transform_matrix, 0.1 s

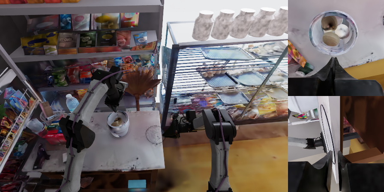R 359 -136 2, 10 96 -28, -3 -28 -96, 10. L 411 147 194, 23 -9 -97, -36 -93 0, 0. Camera -106 -11 825, 70 0 -71, -2 -100 -1
right matrix: 0.994 -0.031 0.104 0.359 -0.108 -0.275 0.955 -0.136 -0.001 -0.961 -0.277 0.002; gripper: 0.010
left matrix: 0.904 -0.361 0.231 0.411 -0.350 -0.933 -0.088 0.147 0.247 -0.001 -0.969 0.194; gripper: 0.000

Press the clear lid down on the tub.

right matrix: 0.994 -0.046 0.101 0.358 -0.110 -0.282 0.953 -0.137 -0.015 -0.958 -0.285 0.013; gripper: 0.000
left matrix: 0.892 -0.360 0.273 0.422 -0.344 -0.933 -0.105 0.145 0.292 0.000 -0.956 0.197
